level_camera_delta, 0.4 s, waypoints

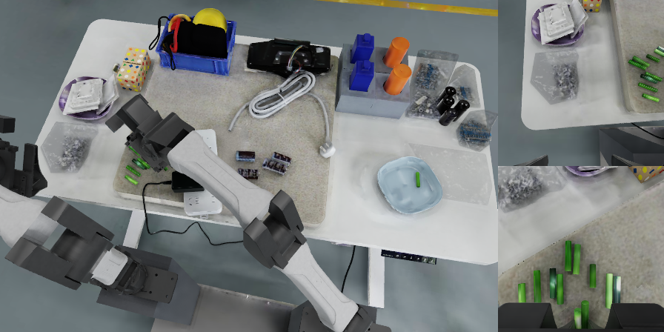R -208 797 380, -39 85 35, 66 -1 75, 13. L -456 700 290, 14 83 55, 97 -1 -23, 73. Camera 873, 0 91 42, 100 0 0

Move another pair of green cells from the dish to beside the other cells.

R489509505503500503487 L500500500500500500500
